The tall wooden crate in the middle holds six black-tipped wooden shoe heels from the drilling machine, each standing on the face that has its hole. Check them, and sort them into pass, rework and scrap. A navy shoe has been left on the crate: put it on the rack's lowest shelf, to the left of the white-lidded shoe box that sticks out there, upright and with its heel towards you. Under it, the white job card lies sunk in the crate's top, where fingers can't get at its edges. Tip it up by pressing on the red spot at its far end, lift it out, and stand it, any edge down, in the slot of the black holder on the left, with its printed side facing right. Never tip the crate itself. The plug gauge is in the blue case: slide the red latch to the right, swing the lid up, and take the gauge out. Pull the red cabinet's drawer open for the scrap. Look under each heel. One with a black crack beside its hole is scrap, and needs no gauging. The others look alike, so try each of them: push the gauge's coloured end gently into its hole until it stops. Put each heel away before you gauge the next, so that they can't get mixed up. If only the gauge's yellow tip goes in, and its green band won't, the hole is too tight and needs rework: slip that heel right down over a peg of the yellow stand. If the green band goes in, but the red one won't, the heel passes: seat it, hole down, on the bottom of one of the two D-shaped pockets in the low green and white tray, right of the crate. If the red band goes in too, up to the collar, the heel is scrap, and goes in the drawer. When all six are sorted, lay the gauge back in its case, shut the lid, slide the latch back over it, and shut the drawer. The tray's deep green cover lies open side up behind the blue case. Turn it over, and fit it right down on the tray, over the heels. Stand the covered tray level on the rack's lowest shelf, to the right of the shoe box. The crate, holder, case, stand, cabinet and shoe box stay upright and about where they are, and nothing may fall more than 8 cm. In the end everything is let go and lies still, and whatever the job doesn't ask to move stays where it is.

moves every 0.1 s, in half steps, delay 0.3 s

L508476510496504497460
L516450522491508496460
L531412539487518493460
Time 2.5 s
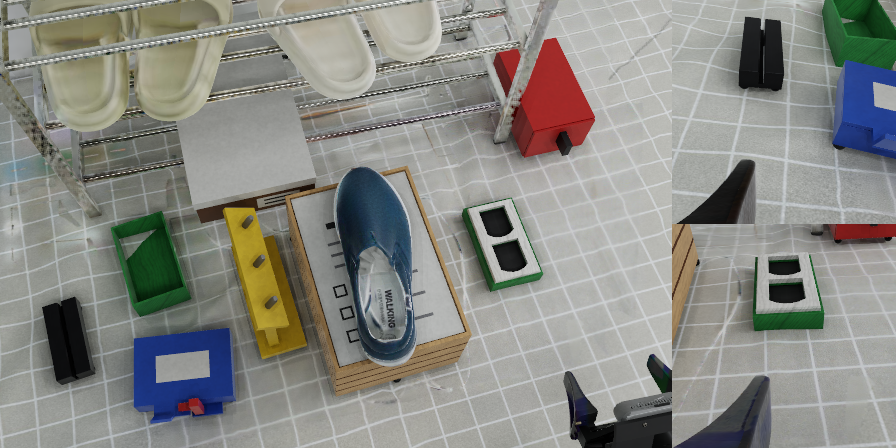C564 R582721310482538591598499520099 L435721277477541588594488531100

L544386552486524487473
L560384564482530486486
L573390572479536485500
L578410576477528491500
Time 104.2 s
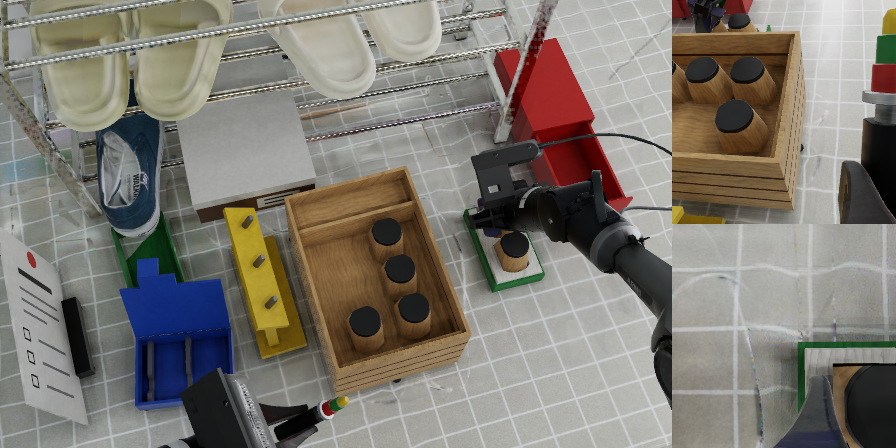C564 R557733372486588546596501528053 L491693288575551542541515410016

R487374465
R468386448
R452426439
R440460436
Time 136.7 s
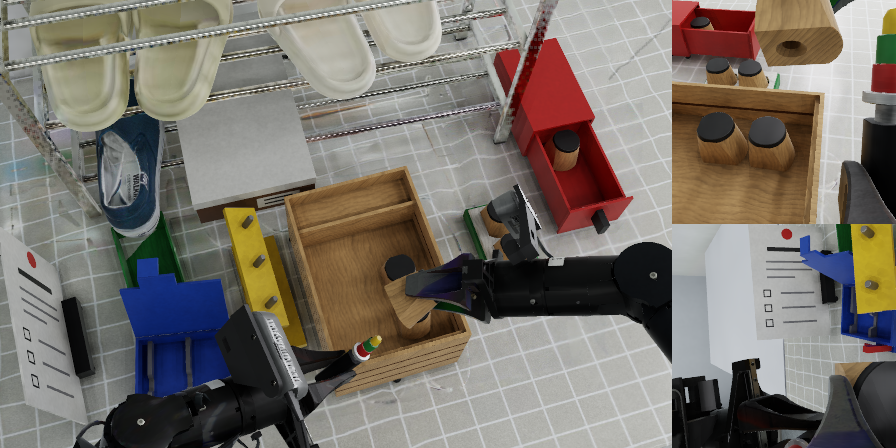C564 R519683320409541512542590509038 L501689302581541541543506410016

hold
hold
hold
hold
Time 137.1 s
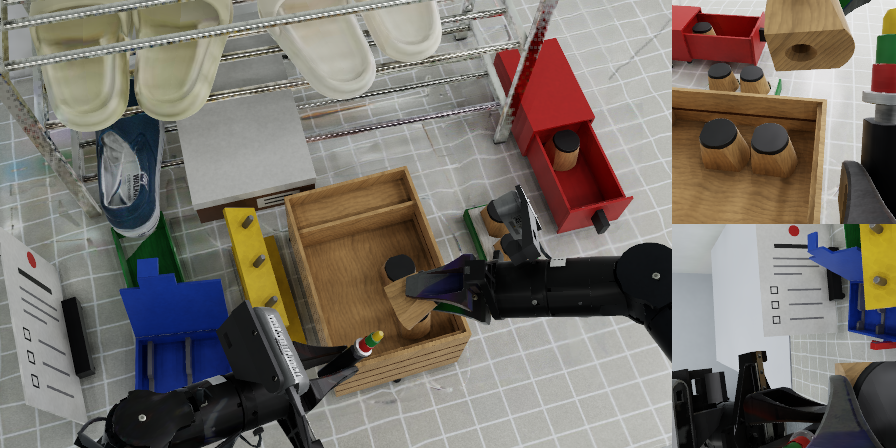C564 R519683320409540511541591509038 L502689303582540541543506410016

R493504496504500489490 L492514507496500507490
R483506492508500479490 L485528515493498513490
R481506494512502472490 L479542520492498519490
R484506501514504472490 L475550519490498520490
R489506504513506476490 L475546519490496520490
R491504506512506480490 L476538517492496519490
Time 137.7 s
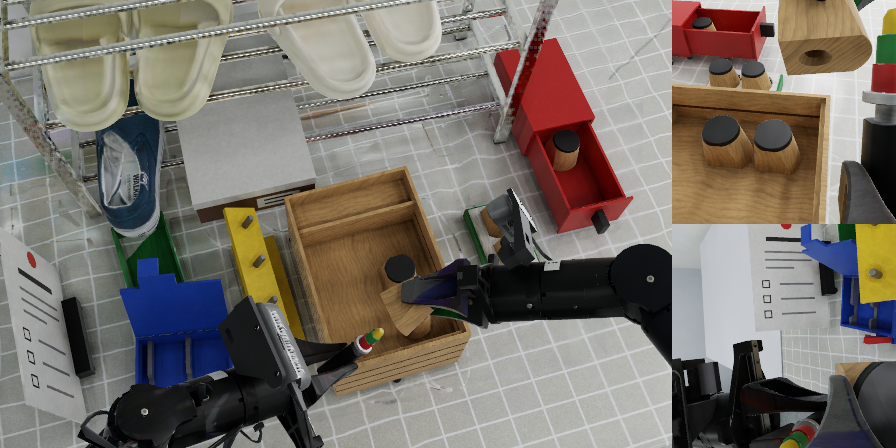C564 R517683318412546511547587511038 L501691304580544540542506409016

R492502507510506484490 L479532514493496515490
R494500507509506488490 L483524511496498511490
R498498510506504493490 L489518512496498509490
R498496510505504497490 L495514513496498509490
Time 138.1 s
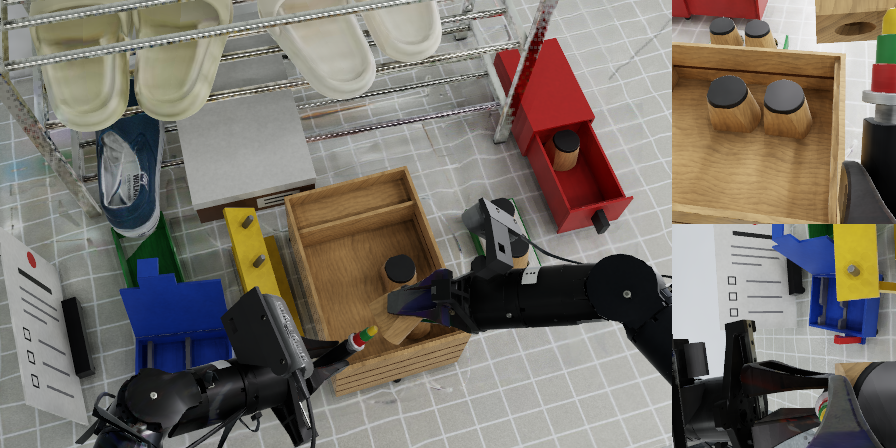C564 R515685317418555513557581515038 L499697307576552538542506409016

R498494510 L499512516494498511490
R498496510 L501512516493498513490
R500498508 L502512511494498511490
R499498506 L499510506496498507490
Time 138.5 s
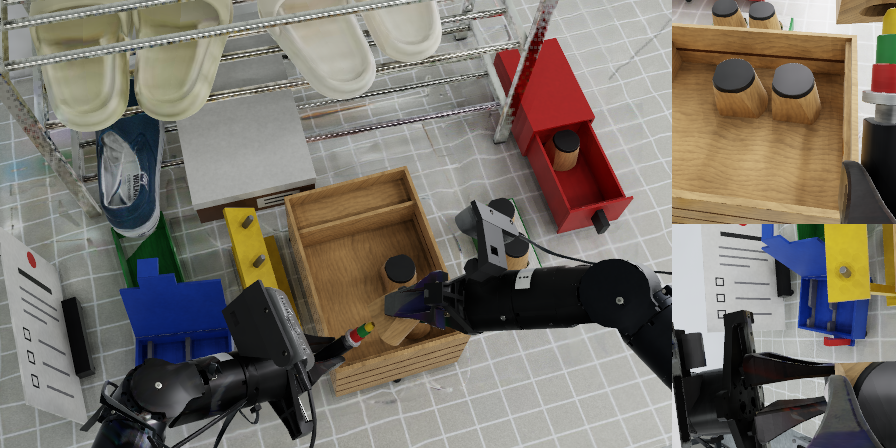C564 R515685317420558515560579516038 L498699309573557537542506409016

L496508501
L496506501
L496504499
L496504499
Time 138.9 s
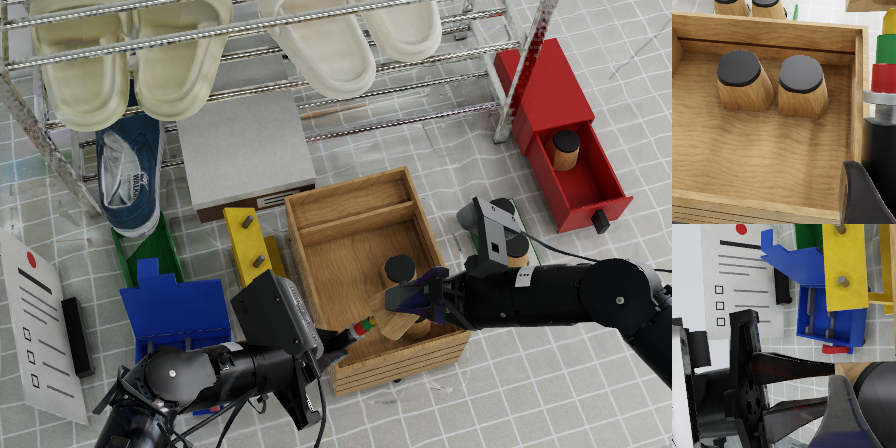C564 R515684318420558517560578516038 L499700310571560536542505409016

L496504499
hold
hold
hold
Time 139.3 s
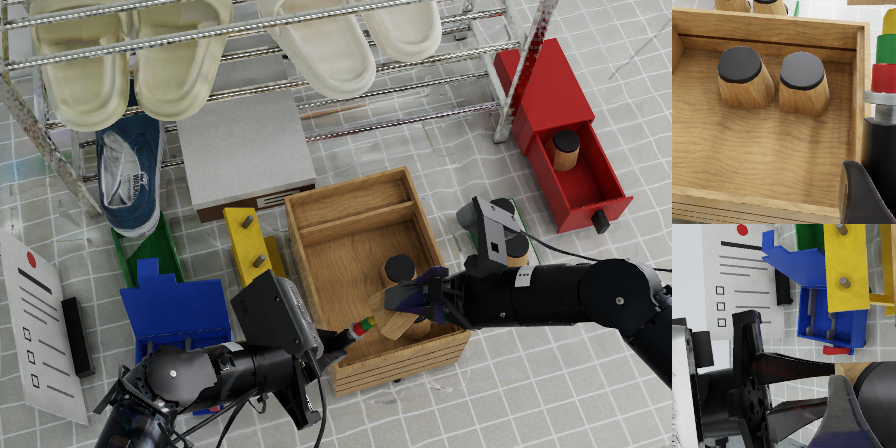C564 R515684318420558517560578516038 L498700310570561536542505409016

hold
L502498500
L504494501
L509490504
L513486505
L515486507
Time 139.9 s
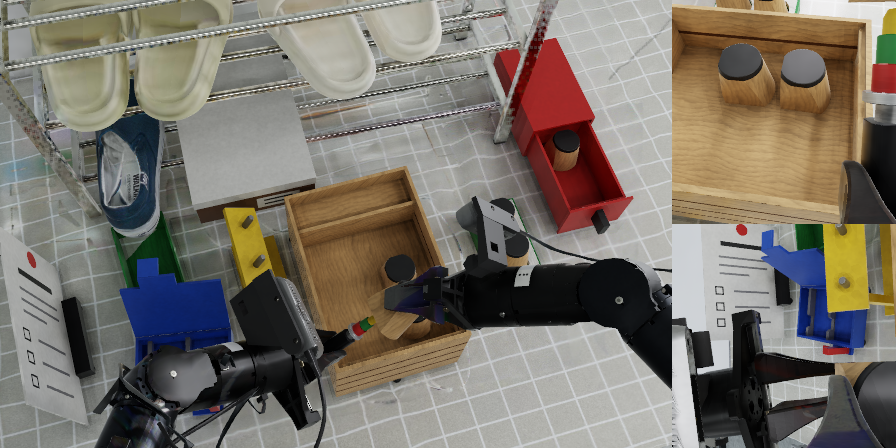C564 R515684318420558517560578516038 L498701310570561536542505410016

L515488507
L515488507
L515486507
L511490506
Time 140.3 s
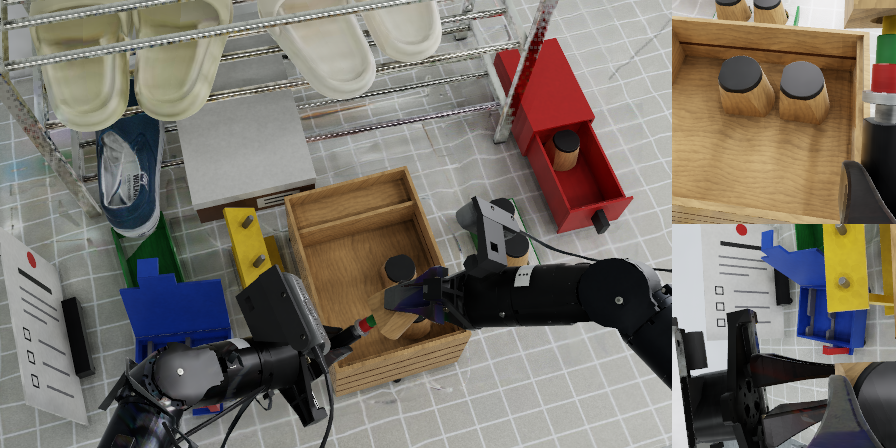C564 R515684318420558517560578516038 L501698311570561536542505409016

L505494505
L504496503
L504496503
L504496503
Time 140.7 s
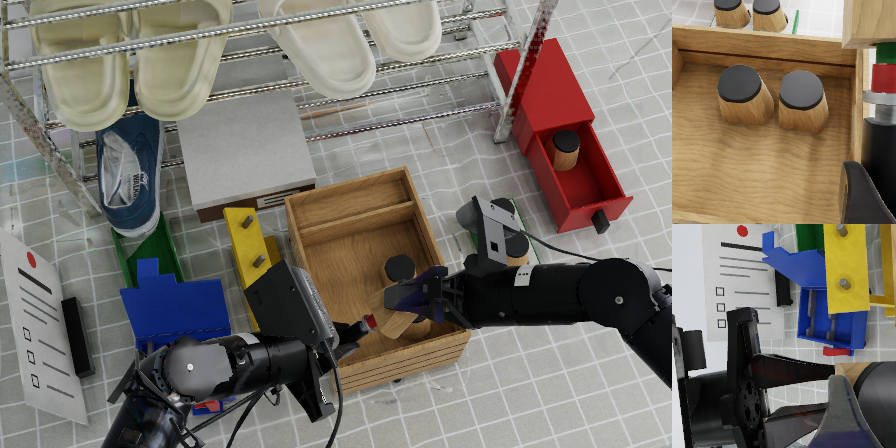C564 R515684318420558517560578516038 L502697312570562536542505409016

L504496503
L504496503
L504496503
L504496501
L502496500
L502496500
L502496500
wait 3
L494502499
L486508497
L477518493
L468528487
L461536482
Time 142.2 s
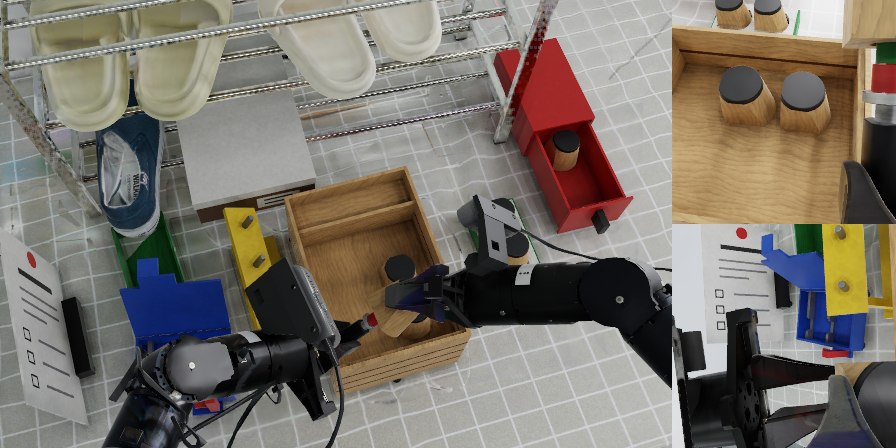C564 R515684318420558518560578516038 L502697312570562536542506409016

L457540481
R504500503 L456532466500498500490
R503500505 L457524452
R489506514503502496490 L468500430507504497490
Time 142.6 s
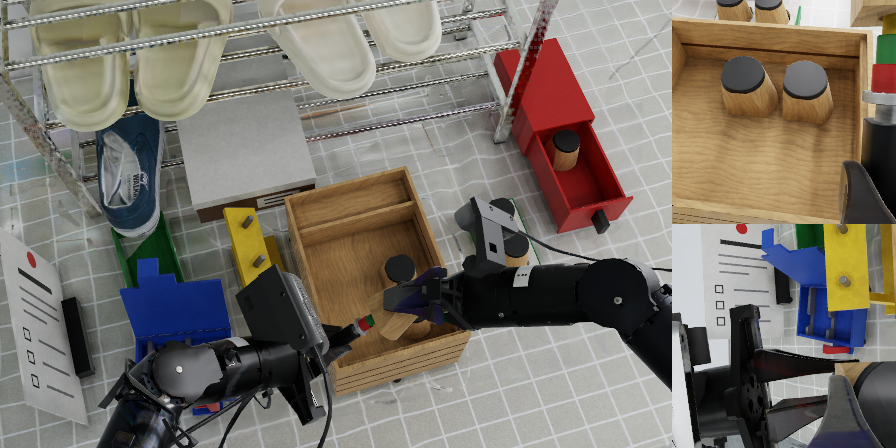C564 R515684317420558516560578517038 L498701312570561537543506410016

R477512524505502495490 L478482418509506494490
R471514533508504493490 L489476418509506494490
R458516544510504490490 L491474418508506493490
R446520554513504486490 L491474418508506493490
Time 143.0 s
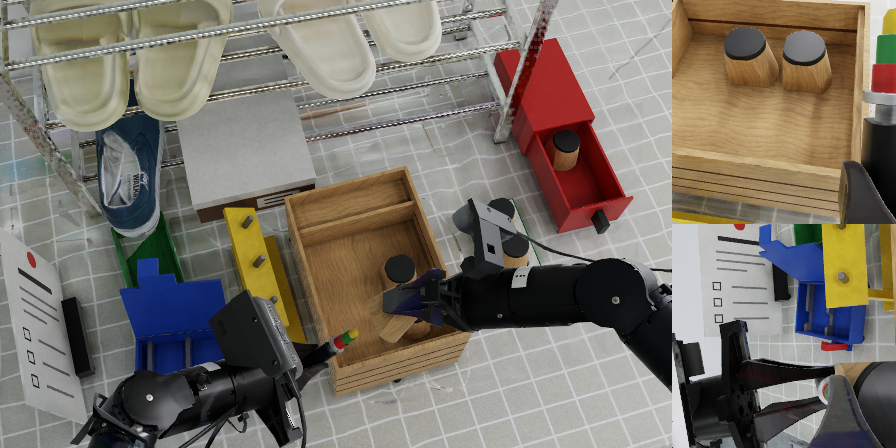C564 R513686318421560515561577516038 L493700304570558541543510411016

R443522558515504485490 L491476418508506493490
R441526559516504483490 L492490441
R438526561516504483490 L495506464
R440524561515504485490 L495514483494500499490
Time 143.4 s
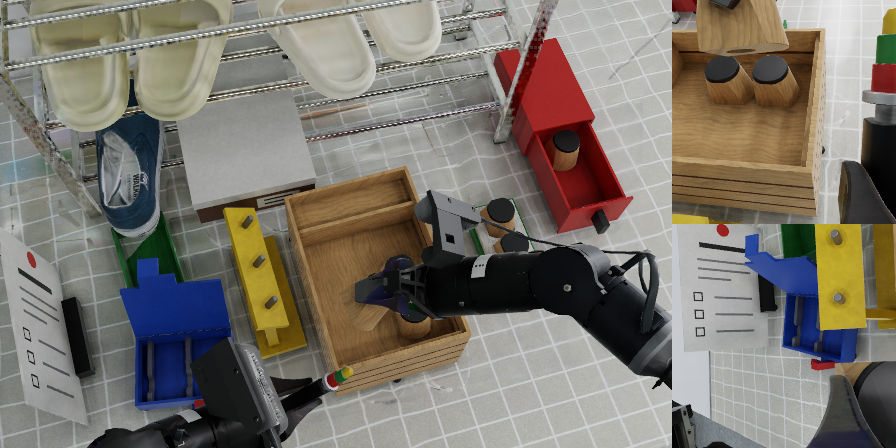C564 R505691324426565517567572519038 L492692293574551544541517411016

R440522561515506485490 L497518487492500498490
R440520561517504485490 L496516489492500498490
R443518558515504487490 L496516489494500501490
R460510543514504491490 L498512489
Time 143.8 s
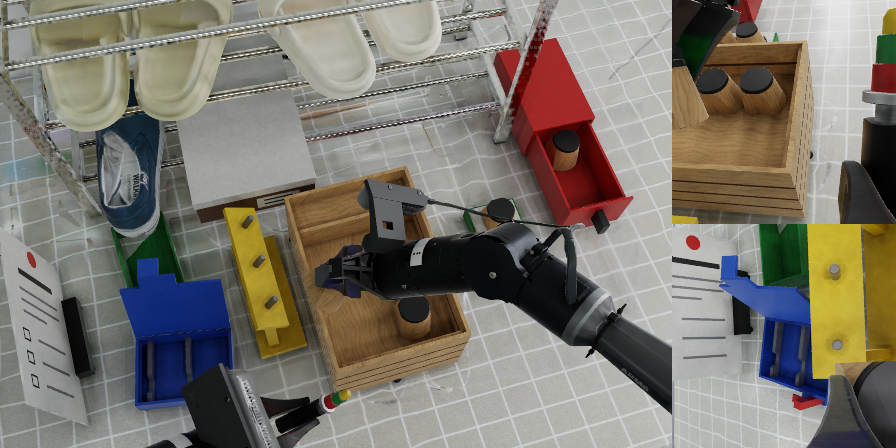C564 R496696330432571520573564522038 L491691290575550544541518410016

R466506536511504494490 L499508494
R471502533511502494490 L499506496
R471502533509502494490 L498504498
R476502528509502494490
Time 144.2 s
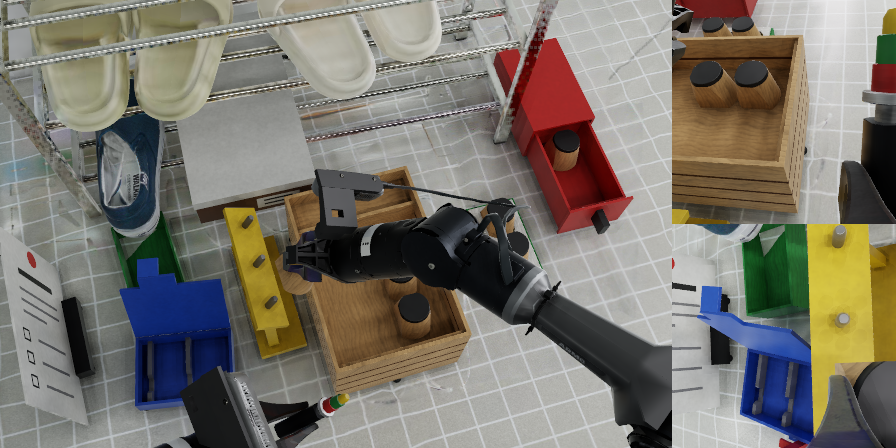C564 R487702338439575525579556524038 L491692289575551543541516410016

R481500523507502495490
R486498519507500495490
R486496518507500497490
R486496518507500497490
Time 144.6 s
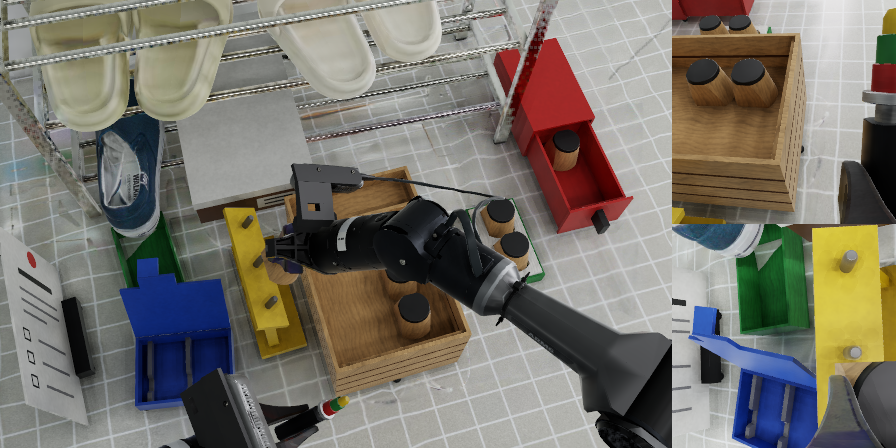C564 R483704341442576527581553525038 L491692288575551543541515410016

R486496518507502497490
R488496516507502497490
R493494513506502499490
R498490510
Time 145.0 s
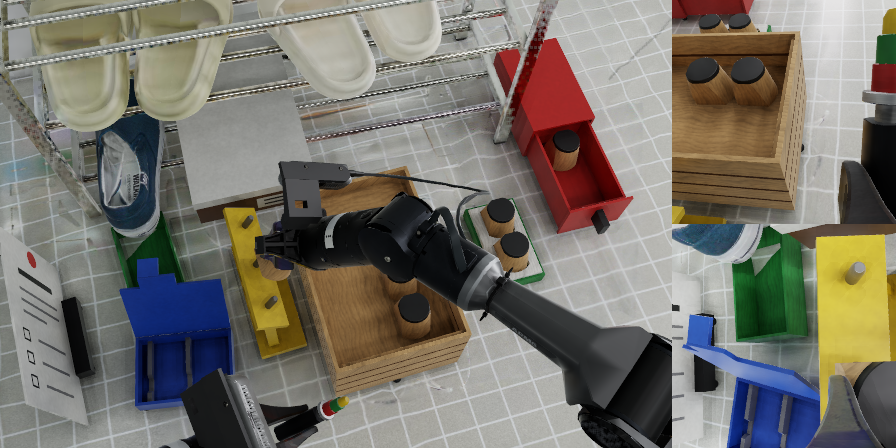C564 R481705343443577528582551526038 L491693288575551543541516410016

R498488508
R498488508
R498488508
R498488508
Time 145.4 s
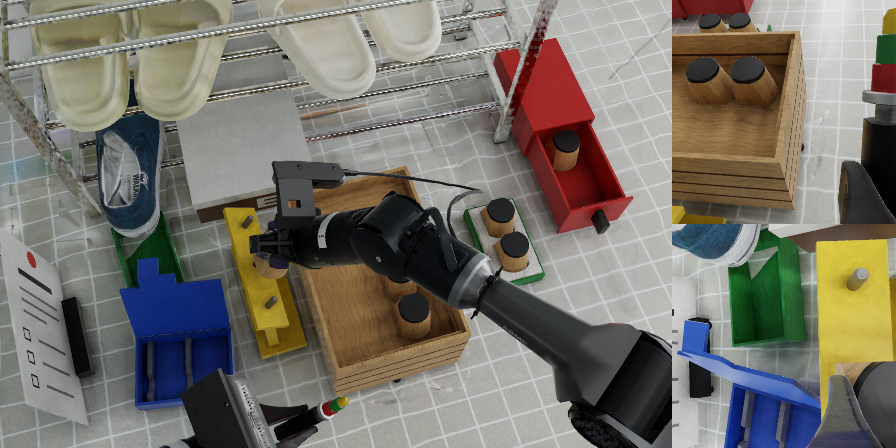C564 R480706344444578529583550526038 L491693288575551543541516410016

R499490506
R499494504
R500496502
hold
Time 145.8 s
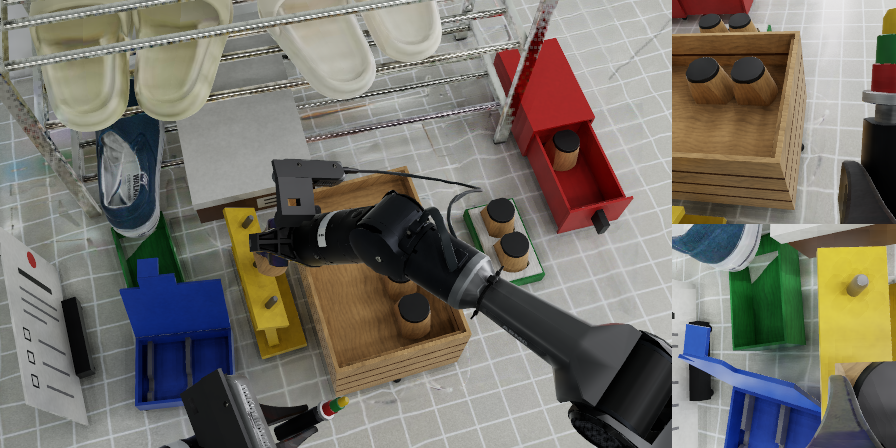C564 R480705344444577530583549527038 L491693288575551543541516410016

R497502504
R493508505
R493512503
R492516500
R494512499
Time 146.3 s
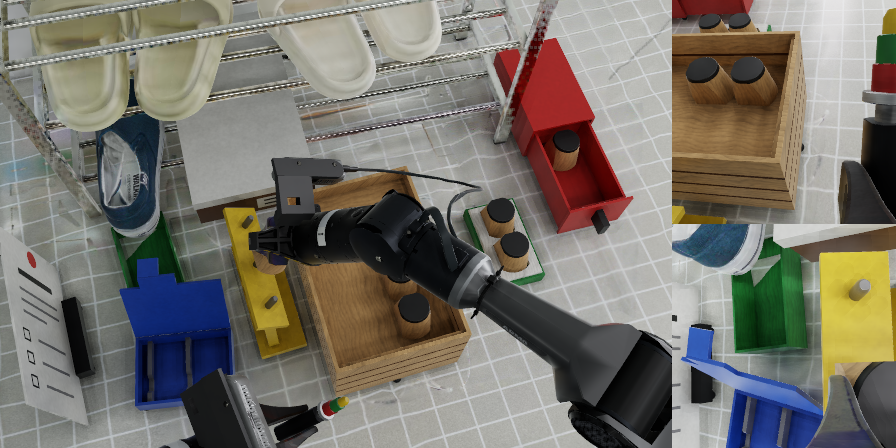C564 R480705345444577531583550527038 L491693288575551543541516410016

R496512497
R500510498
R500510498
R500510498
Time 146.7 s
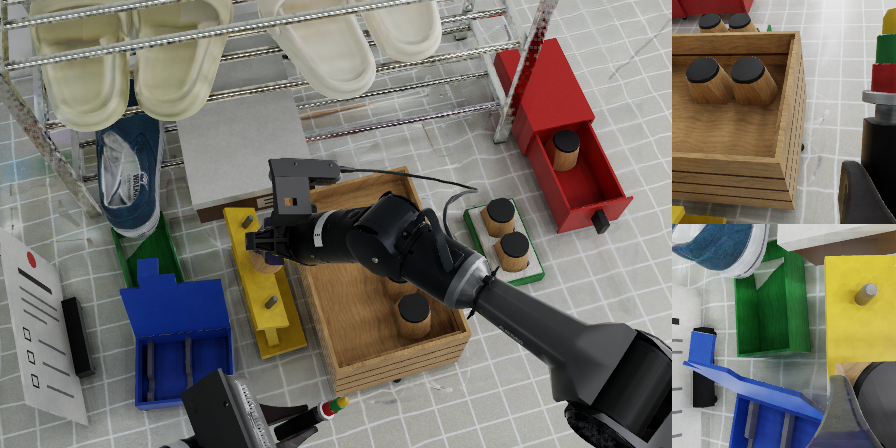C564 R479705345443576531582550527038 L491693288575551543541516410016

R500510498
R500508498
R500508500
R502504500
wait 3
